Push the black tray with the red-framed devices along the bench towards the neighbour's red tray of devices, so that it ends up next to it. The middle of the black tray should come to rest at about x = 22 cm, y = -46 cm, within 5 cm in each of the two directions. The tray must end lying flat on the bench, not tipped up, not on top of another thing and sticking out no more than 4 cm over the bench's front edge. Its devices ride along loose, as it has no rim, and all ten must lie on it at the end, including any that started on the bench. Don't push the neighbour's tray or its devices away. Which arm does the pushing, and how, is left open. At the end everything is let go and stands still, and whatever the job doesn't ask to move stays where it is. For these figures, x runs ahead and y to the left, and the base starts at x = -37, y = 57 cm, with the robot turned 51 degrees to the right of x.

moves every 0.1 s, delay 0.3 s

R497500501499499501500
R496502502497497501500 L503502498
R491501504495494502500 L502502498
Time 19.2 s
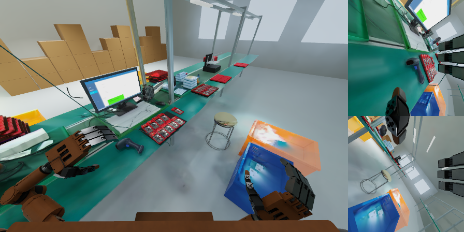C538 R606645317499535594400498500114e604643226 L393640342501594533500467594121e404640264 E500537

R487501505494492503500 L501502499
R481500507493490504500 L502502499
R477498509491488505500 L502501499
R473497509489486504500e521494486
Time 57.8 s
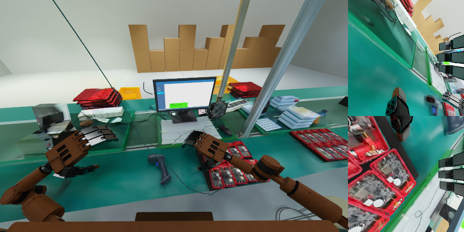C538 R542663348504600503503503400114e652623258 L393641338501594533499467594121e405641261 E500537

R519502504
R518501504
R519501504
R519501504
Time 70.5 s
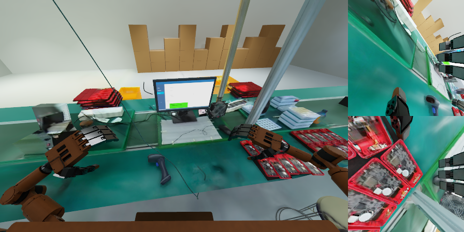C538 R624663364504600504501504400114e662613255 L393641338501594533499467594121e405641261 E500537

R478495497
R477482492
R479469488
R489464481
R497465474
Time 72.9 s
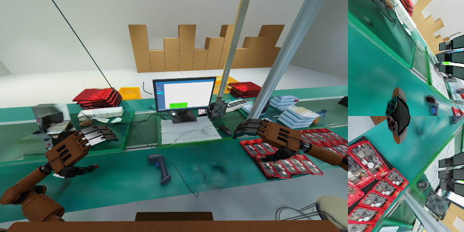C538 R616637345506600504499504400114e676595232 L393641338501594533499467594121e405641261 E500537

done
